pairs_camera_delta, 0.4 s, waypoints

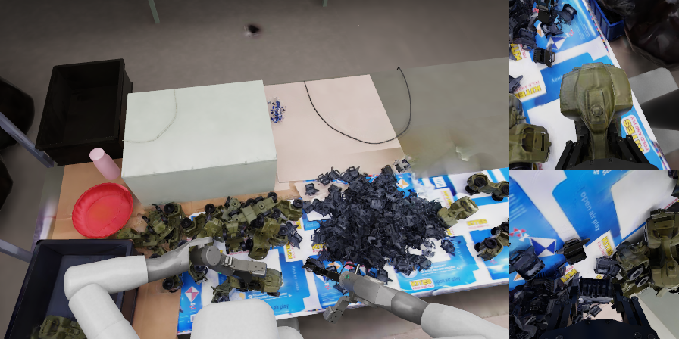R 243 368 1179, -37 5 93, -86 -39 -33, 42. L 9 383 1131, 63 49 61, -18 85 -50, 25. Camera 1352, -1 -49 -87

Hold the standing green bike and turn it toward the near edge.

R: position x=-53 y=+14 z=-49 rotation rx=+19.7 ry=-18.1 rz=-21.0 grip=-42 | L: position x=-69 y=-18 z=+2 rotation rx=-3.0 ry=+18.3 rz=+2.8 grip=-25
